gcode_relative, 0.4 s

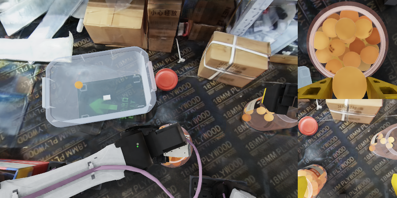R 276 -322 481, 45 -2 -89, -2 -100 1, 94. L 138 -49 266, 3 -34 -94, -99 -12 1, 38. Camera 142 0 844, 26 3 -96, 10 -100 0

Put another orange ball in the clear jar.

T2 G91 G1 X0.1 Y-0.7 Z-0.1 A0.0 B0.0 C0.0 S35.3
